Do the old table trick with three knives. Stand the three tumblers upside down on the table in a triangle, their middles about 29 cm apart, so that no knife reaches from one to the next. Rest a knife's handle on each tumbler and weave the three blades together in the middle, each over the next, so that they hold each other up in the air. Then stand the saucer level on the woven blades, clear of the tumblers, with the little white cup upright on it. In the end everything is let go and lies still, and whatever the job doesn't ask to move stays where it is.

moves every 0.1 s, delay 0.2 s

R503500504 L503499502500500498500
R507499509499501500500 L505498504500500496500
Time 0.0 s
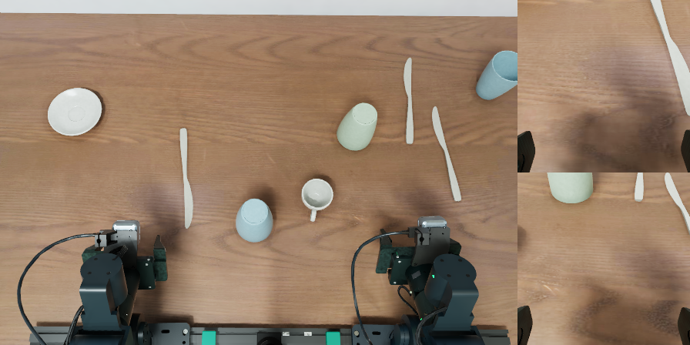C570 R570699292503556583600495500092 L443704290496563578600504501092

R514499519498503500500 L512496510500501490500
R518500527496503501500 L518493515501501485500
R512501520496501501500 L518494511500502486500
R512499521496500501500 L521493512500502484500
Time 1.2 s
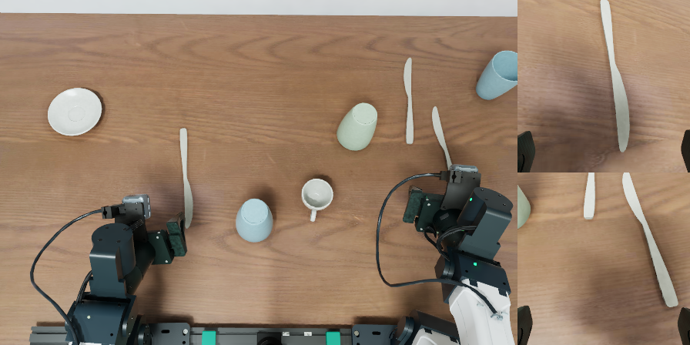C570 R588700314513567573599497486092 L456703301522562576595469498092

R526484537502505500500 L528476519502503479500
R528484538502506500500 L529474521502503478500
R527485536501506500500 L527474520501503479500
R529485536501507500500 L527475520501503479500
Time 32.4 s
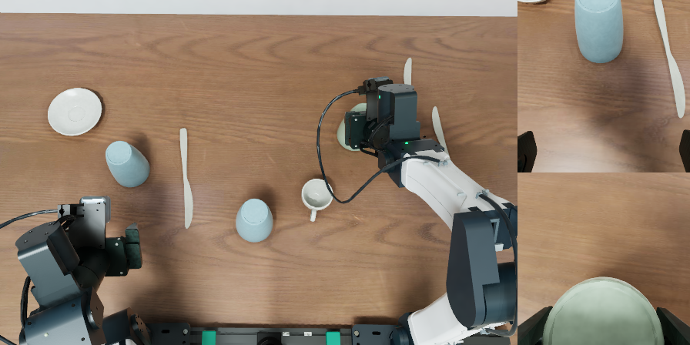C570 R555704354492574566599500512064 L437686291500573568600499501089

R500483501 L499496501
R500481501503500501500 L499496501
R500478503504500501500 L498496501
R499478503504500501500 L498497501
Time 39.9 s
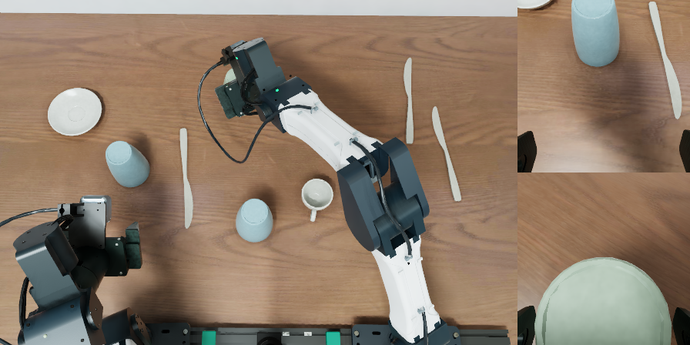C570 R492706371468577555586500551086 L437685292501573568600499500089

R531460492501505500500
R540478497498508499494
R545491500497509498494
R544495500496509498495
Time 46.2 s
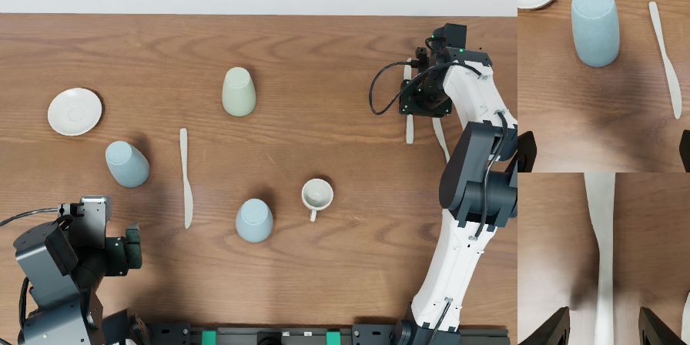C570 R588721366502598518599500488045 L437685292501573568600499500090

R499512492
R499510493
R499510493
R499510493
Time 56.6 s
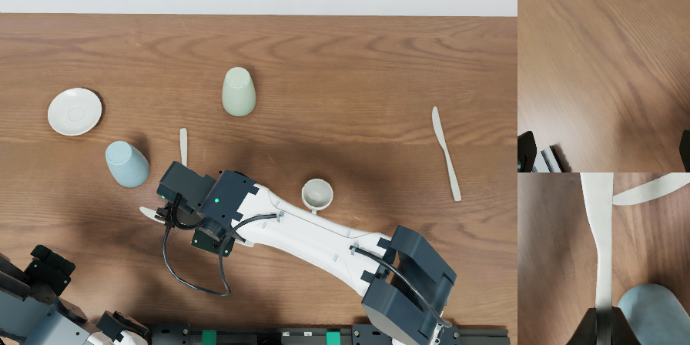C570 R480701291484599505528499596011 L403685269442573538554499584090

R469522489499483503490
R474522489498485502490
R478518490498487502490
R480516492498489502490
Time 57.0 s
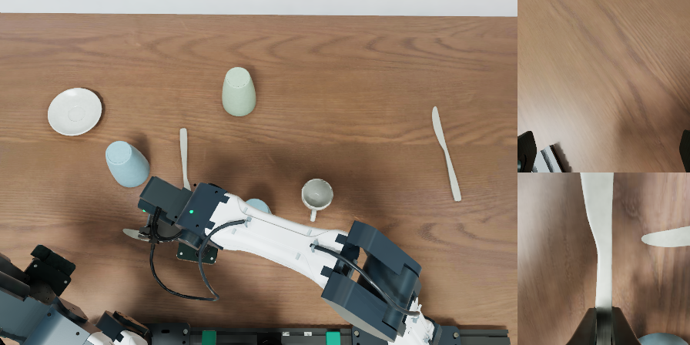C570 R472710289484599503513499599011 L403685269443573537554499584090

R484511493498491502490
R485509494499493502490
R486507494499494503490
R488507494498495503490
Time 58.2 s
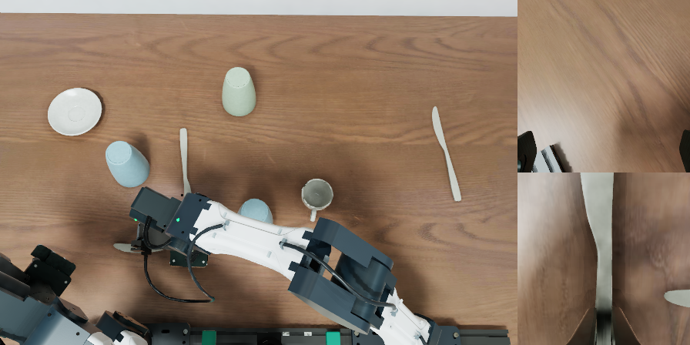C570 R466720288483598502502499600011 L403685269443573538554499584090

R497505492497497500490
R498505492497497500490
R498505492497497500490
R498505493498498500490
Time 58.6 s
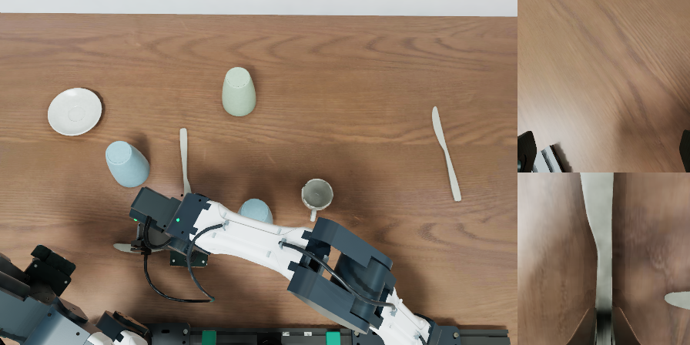C570 R466720288482598501502499600011 L403685269443573538554499584090

R498503495
R499501497
hold
hold
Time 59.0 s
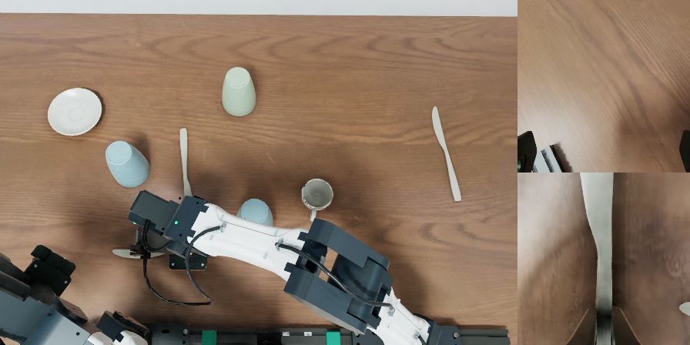C570 R465721286482598499500501600011 L403685269443573538554499584090

hold
R500500500500500500520
R501500500500500500520
R500500501500500500515
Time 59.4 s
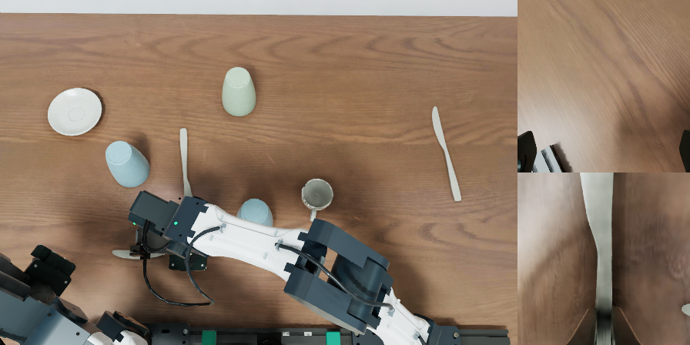C570 R465721286482598499500501600015 L403685269443573538554499584090

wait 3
R499495501500500501500
R498489501501500503500
R496474504503501506500
R495459506504502510500
R508446511505507512500
R520438515505513514500
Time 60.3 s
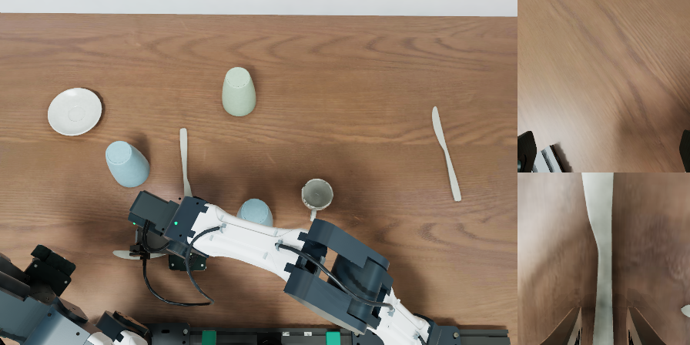C570 R465720286481598499499501600030 L403685269443573538554499584090

R534441519504518513500
R541448523503521511500
R542459521502521510505
R540466518502520509505
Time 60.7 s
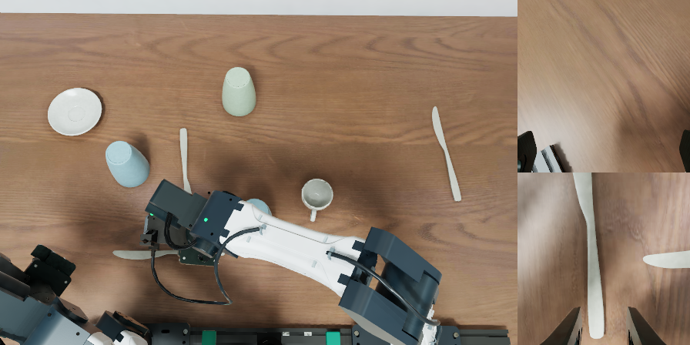C570 R472705289471595506509497600030 L403685269443573538554499584090

R535472515502517508500
R535475515502517508500
R537477516503517508500
R536479515502516507500
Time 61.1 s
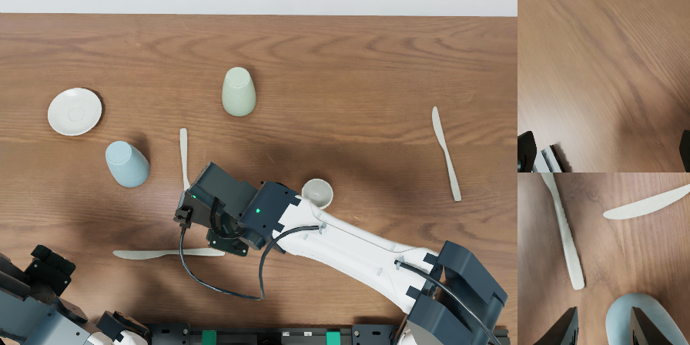C570 R485696295465593514528496596034 L403685269443573538554499584090

R537480516503516507500
R538482516503516508500
R537485514503515507500
R538486514503515507505
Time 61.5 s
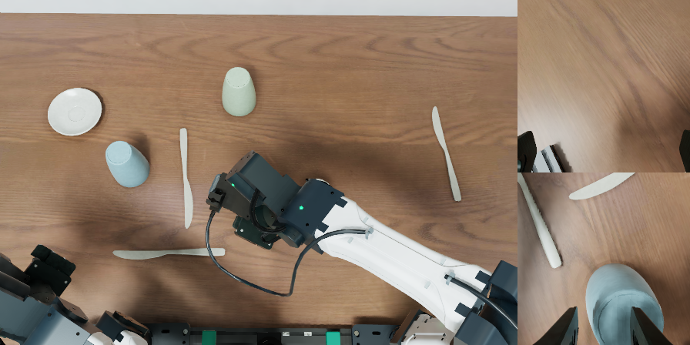C570 R496693298463590520541496591034 L403685269443573538554499584090

R539488514503515507505
R538490513503514507500
R538491513503514507500
R539493513503514507500
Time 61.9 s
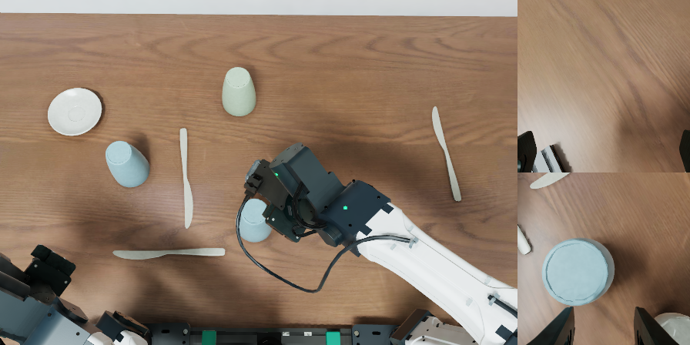C570 R509691303462588529554497584039 L403685269443573538554499584090

R537495512503513506500
R537496512504512505500
R538497512504511505500
R537498512504510505500
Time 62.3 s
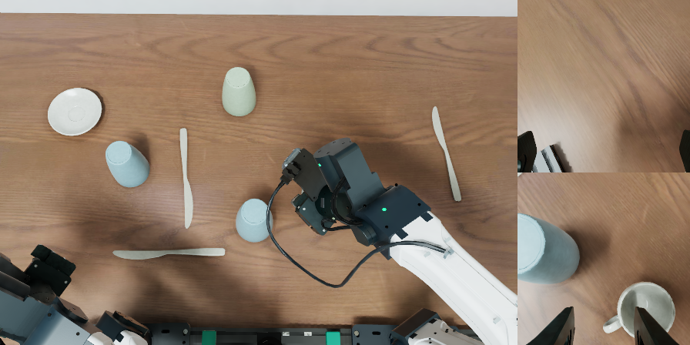C570 R521690308462585536567498574039 L403685269443573538554499584090

R537499511505510505500
R537500511505510504500
R535500510505509504500
R536500511505508503505
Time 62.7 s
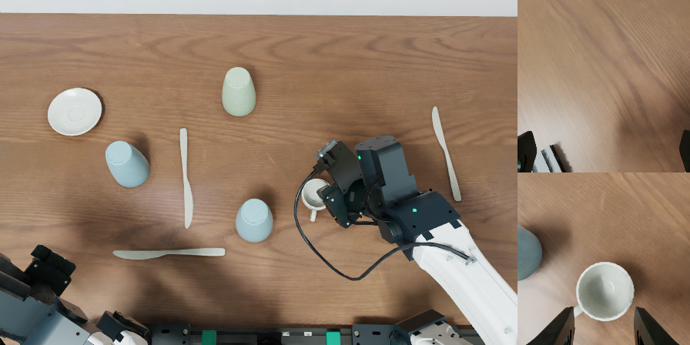C570 R536692312464582545578499563039 L403685269443573538554499584090

R537502511505509503505
R535501510505508503500
R535502509505508503500
R536503510505508503500
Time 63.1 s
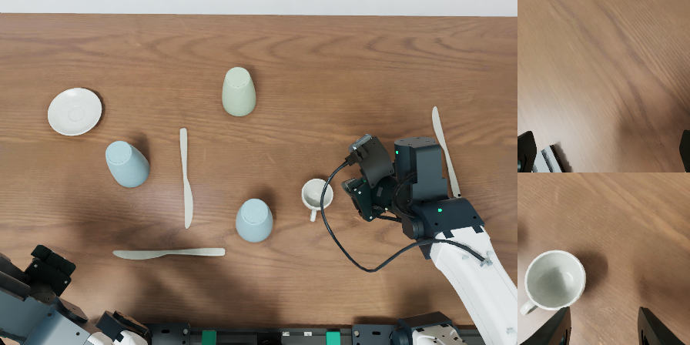C570 R547694316467579551584499554043 L403685269443573538554499584090

R534504509504507503500
R534507510504507502500
R535510510503507502500
R533510508503507502500
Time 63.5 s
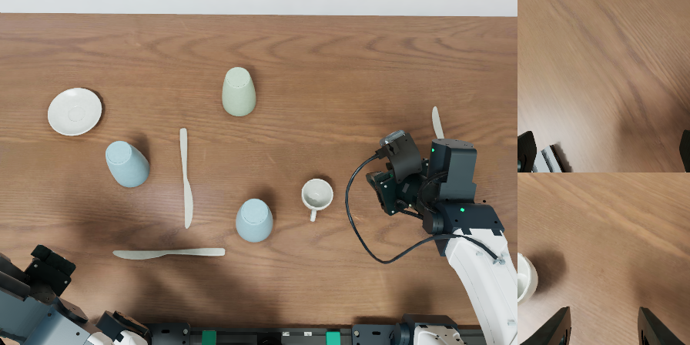C570 R559695321471576559589499545043 L403685269443573537554499584090

R534510508503507502500
R535510509503508502500
R533510509502508502500
R534510508502508503500
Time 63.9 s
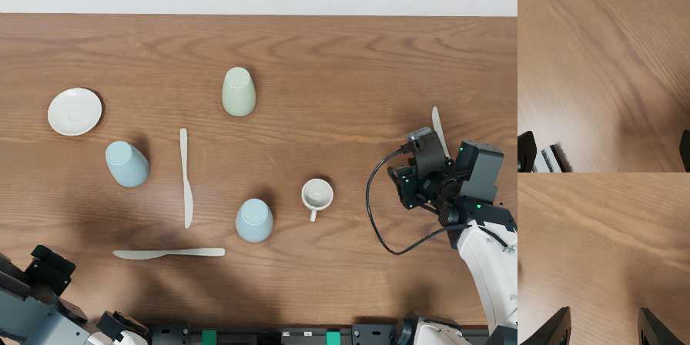C570 R572698325476573565593499536043 L403685269443573537554499584090

R536510510503508502500
R534508510504508502500
R534508510504508502500
R535506511504508502500
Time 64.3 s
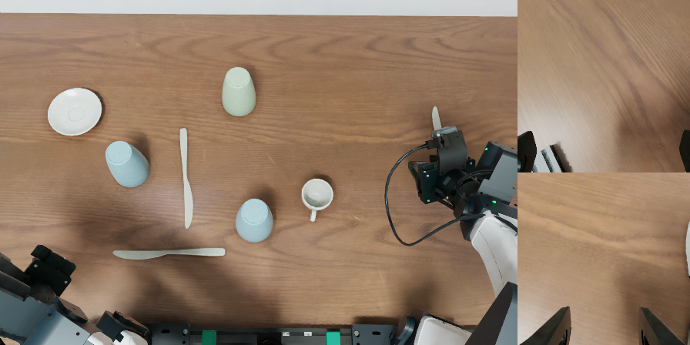C570 R585703329483570569597499525043 L403685269443573537554499584090

R535506511503508502500
R524500509503505501500
R522494512505504500500
R522492514506504499500
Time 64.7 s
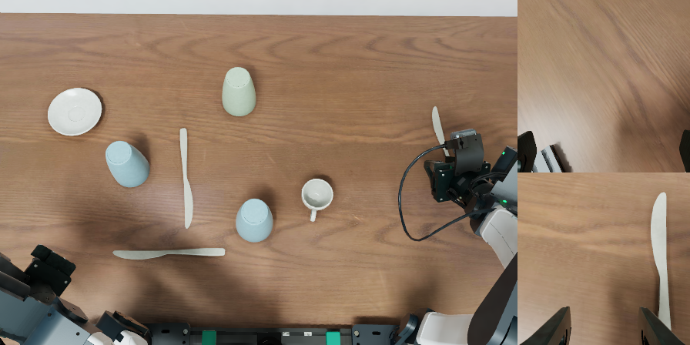C570 R594708330487569571598501517043 L403685269443573537554499584090

R524493513505505500500
R521494511504505500500
R519493510504504500500
R517492510504504500500
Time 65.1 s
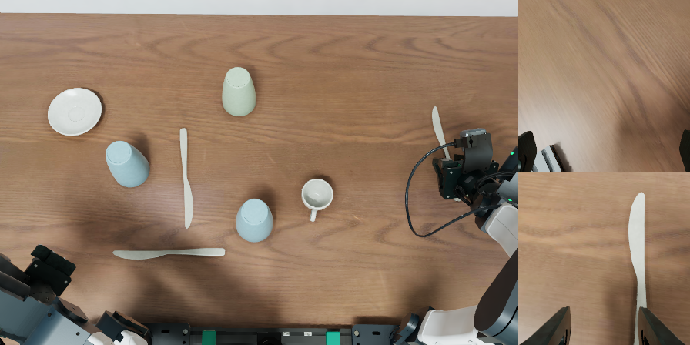C570 R599710333489568573599501514043 L403685269443573537554499584090

R516492509504504500500
R516492510504504500500
R516492509503504501500
R515492509503504501500
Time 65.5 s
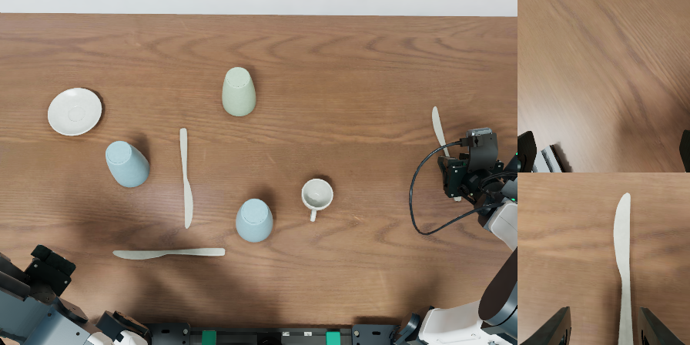C570 R602711334491567574599500512043 L403685269443573537554499584090

R513490508503503500500
R510490507503503500500
R509490507503502500500
R509490506503502500500
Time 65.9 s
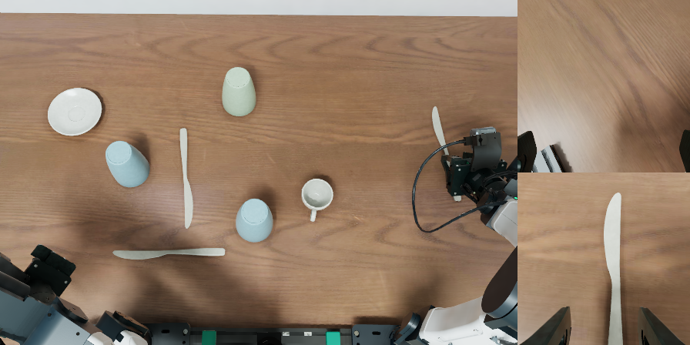C570 R604711335492566574599500510043 L403685269443573537554499584090

R509490506503502500500
R509490506503502500500
R507492505503502500500
R503495503
R501498501
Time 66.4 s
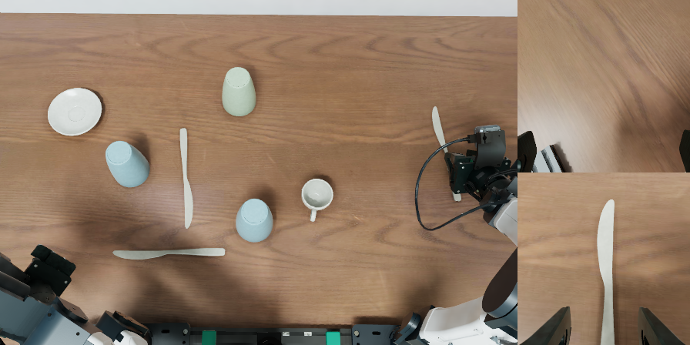C570 R606709336493565576600500509043 L403685269443573537554499584090

hold
hold
R501502501
R502506502502500499500
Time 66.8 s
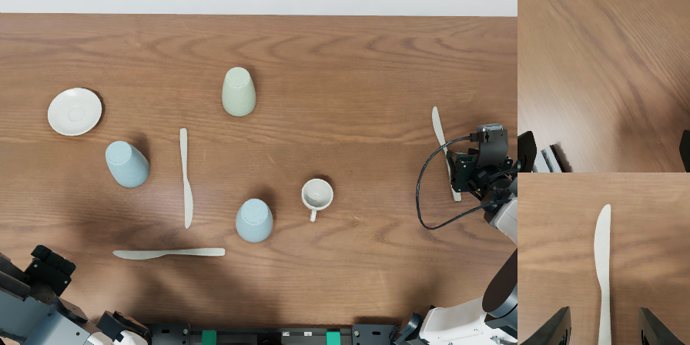C570 R606709336493564576600501508043 L403685269443573537554499584090

R502517502502500499500
R500527500501500499500
R496529494
R492531488494501503500
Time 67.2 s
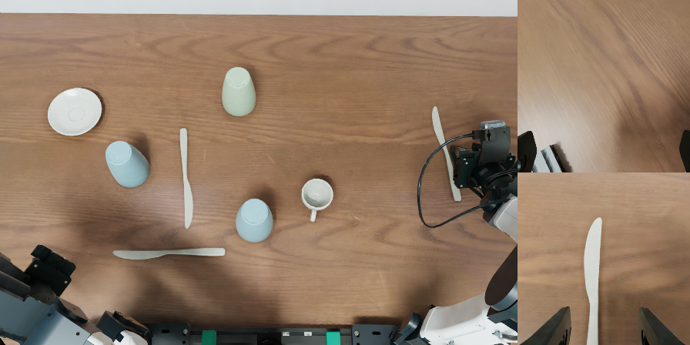C570 R608709339496559580600496508043 L403685269443573537554499584090

R491527488494501503500
R492524489495501503500
R491524487494500503500
R491523487494500503500
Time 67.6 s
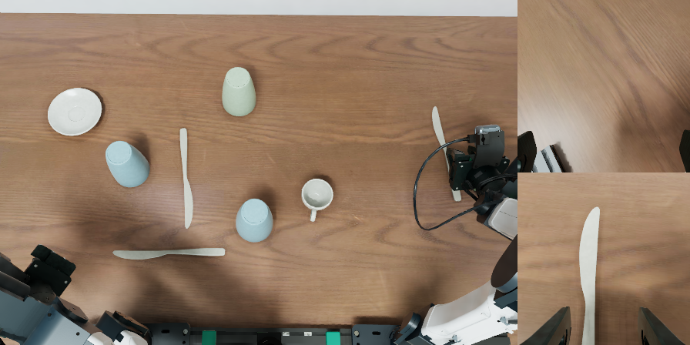C570 R608714339496560580600497508043 L403685269443573537554499584090

R491521487494500503500
R491520488494500503500
R491519488494500503500
R491520487494500503500
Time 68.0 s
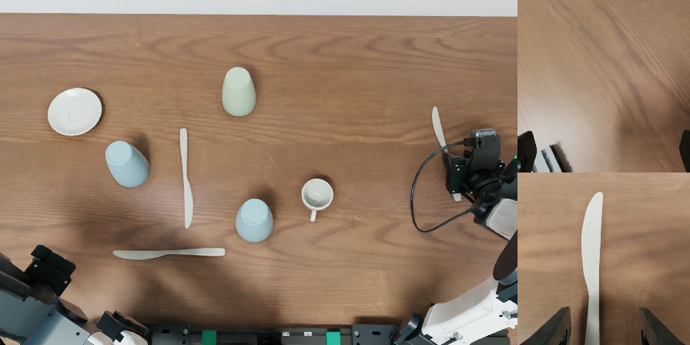C570 R608718338495562579600499508043 L403685269443573537554499584090

R492518488495500502500
R492516488495500502500
R492514489496500502500
R493513490496500502500
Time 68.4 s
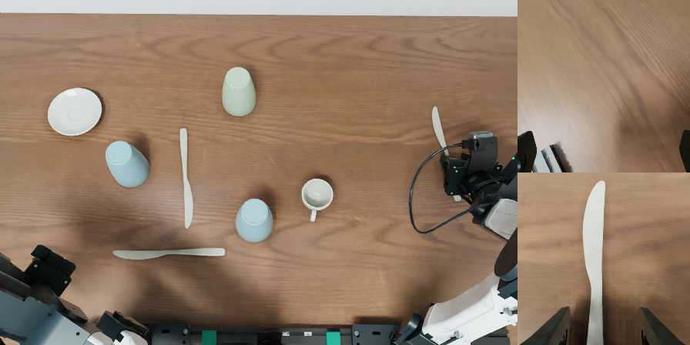C570 R607720338494563577600500508043 L403685269443573537554499584090

R493513490496500502500
R493512490496500502500
R494509492497500501500
R496507494
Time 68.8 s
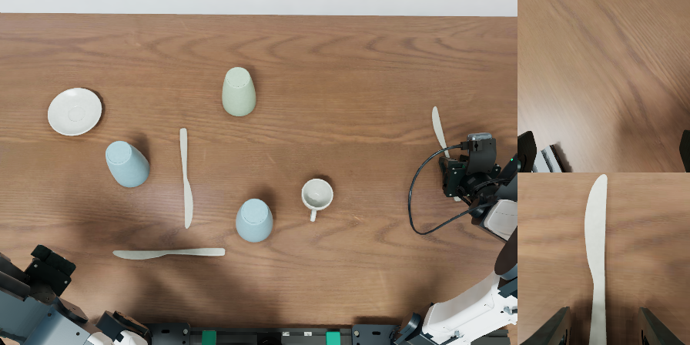C570 R607721337494564577600501508043 L403685269443573537554499584090

R496507494
R496507494497500501460
R496506494497500501460
R500506495497501499480
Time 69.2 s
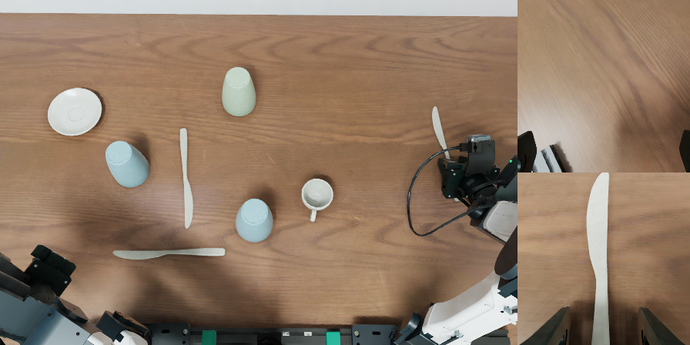C570 R606721337492563577600502508032 L403685269443573537554499584090

R502506496497502498491
R502506496497502499491
R503506496497502499491
R503506495497502499491
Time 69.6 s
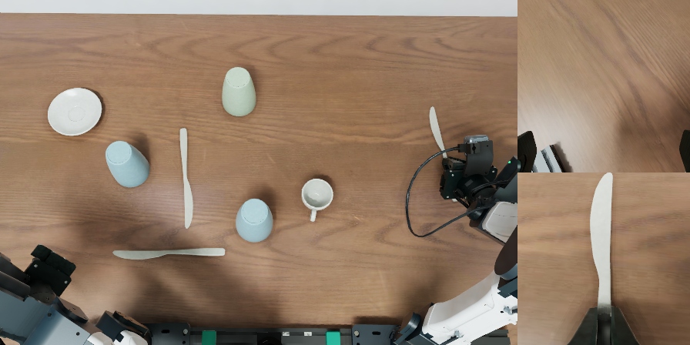C570 R605721336491563577599503510010 L403685269443573537554499584090

R502506496497502498491
R502506496497502498491
R502506496497502499491
R503506495497502499491
R503506495497502499491
R503506496497502499491
R502506496497502499491
R503502497498502498491
R503498498499502497491
R505488500501502496491
R507478503504502494491
R510467507507502492491
R511458512510501491491
R511456515511500491491
R509460514511500492491
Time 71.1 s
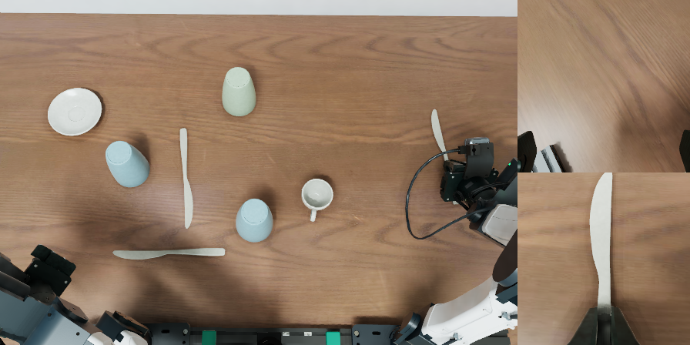C570 R606719335495563577600500507010 L403685269443573537554499584090

R508469512509499494491
R507474511507499495491
R506476511507499495491
R506475511507499495491
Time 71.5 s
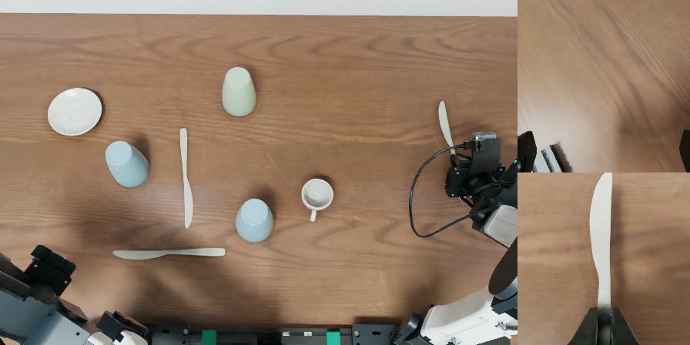C570 R606715336496561579600497507010 L403685269443573537554499584090

R506475511507499495491
R506475511507499495491
R506478510506499496491
R505484509505499497491
R504489507504499498491
